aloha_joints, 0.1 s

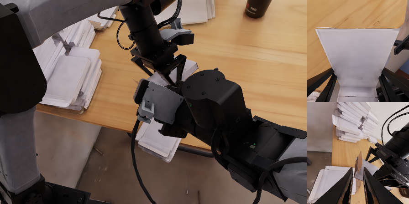R joints 57 90 48 15 0 -34, 250 73 154, 48 74 -46, 83 -23 50, 25. L joints -26 123 109 -81 24 10, 325 74 115, -26 -33 -91, -51 -75 42, 86. Camera 40 -10 558, 43 19 -88, 23 -97 -10
[-0.458, 2.153, 1.897, -1.411, 0.427, 0.173, 0.88, 0.988, 1.575, 0.834, 0.263, 0.001, -0.601, 0.25]

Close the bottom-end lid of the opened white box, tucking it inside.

[-0.458, 2.153, 1.897, -1.411, 0.427, 0.173, 0.85, 0.978, 1.623, 0.879, 0.289, -0.007, -0.589, 0.24]
